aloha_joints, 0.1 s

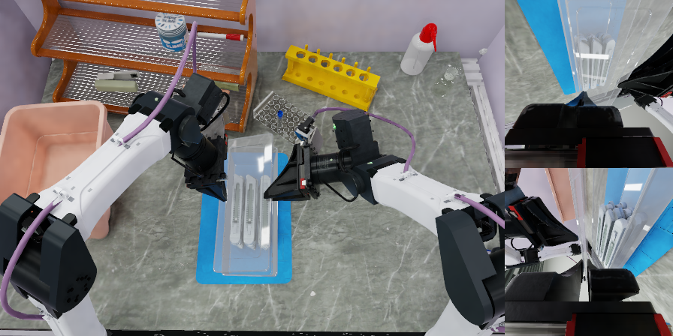R joints 21 108 60 1 -60 48, 301 -15 120, 1 94 -35, 0 -35 -94, 8. L joints -28 111 94 -65 17 -27, 295 79 122, 0 -34 -94, -2 -94 34, 0. Camera 14 -5 845, 42 3 -91, 2 -100 -3
[-0.488, 1.931, 1.640, -1.131, 0.291, -0.477, 0.00, 0.370, 1.880, 1.043, 0.026, -1.047, 0.836, 0.09]

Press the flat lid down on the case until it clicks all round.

[-0.489, 1.934, 1.643, -1.132, 0.289, -0.480, 0.00, 0.371, 1.880, 1.036, 0.034, -1.060, 0.835, 0.00]
